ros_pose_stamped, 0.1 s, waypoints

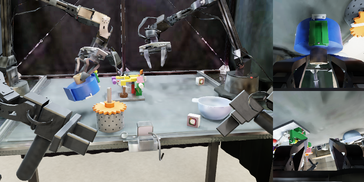R 171 -130 120, -74 10 -67, -30 -94 19, 46. L -112 194 138, -37 41 -83, -86 -49 15, 36. Camera -1022 106 369, 95 -11 -30, -12 -99 0
right_pose: {position: {x: 0.1713, y: -0.1299, z: 0.1199}, orientation: {x: 0.896, y: -0.178, z: -0.405, w: 0.024}}
right_gripper: {position: 0.0456}
left_pose: {position: {x: -0.1119, y: 0.1936, z: 0.1383}, orientation: {x: -0.815, y: 0.501, z: 0.279, w: 0.081}}
left_gripper: {position: 0.0357}

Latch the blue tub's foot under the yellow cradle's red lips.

right_pose: {position: {x: 0.1681, y: -0.1648, z: 0.1343}, orientation: {x: 0.927, y: -0.181, z: -0.321, w: 0.064}}
right_gripper: {position: 0.0455}
left_pose: {position: {x: -0.0785, y: 0.1538, z: 0.1595}, orientation: {x: -0.816, y: 0.528, z: 0.233, w: 0.036}}
left_gripper: {position: 0.0005}
